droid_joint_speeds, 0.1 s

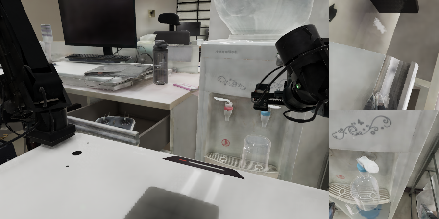R joints 52 64 13 15 39 24, 249 -164 72, 87 9 -48, 11 -99 1, 88. L joints 77 125 11 77 36 -65, 156 560 -49, 68 50 -54, 46 29 84, 0. Camera -304 -110 230, 86 40 -33, 42 -91 0

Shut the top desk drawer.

[0.00, 0.00, 0.00, 0.00, 0.00, 0.00, 0.00, -0.32, -0.01, 0.24, -0.22, 0.09, 0.03, 1.00]
